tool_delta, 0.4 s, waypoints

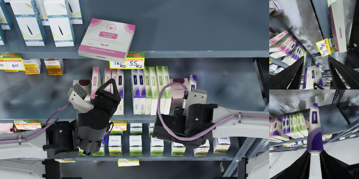R 163 883 508, 11 67 74, 98 5 -19, 21. L -76 784 534, 20 10 98, 40 -92 1, 60. Camera 1103, 0 83 56, 100 0 0

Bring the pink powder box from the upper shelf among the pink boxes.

R421402493498482486489 L564579483488499455503
